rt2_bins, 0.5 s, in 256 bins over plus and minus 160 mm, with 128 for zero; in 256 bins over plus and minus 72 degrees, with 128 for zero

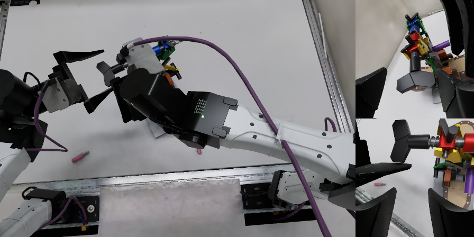R 231 70 246, 67 54 -50, 50 -83 -23, 50. L 288 117 273, 37 -93 3, -78 -33 -53, 79. Camera -30 -28 804, 33 -1 -94, -7 -100 -1

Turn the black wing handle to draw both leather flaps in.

0 128 128 128 128 128 128 103 132 130 126 96 197 116 18
